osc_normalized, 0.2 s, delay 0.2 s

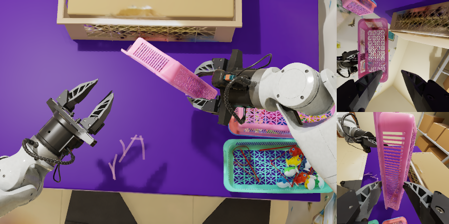R 419 -56 303, 11 75 -66, 99 -7 9, 51. L 388 145 285, 83 -56 7, 55 78 -29, 45. Camera 133 -36 1343, 21 3 -98, 15 -99 0

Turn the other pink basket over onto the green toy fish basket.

[-0.027, -0.063, -0.051, -0.080, -0.106, -0.004, 0.08, -0.041, 0.054, -0.005, 0.001, 0.001, -0.001, -0.16]
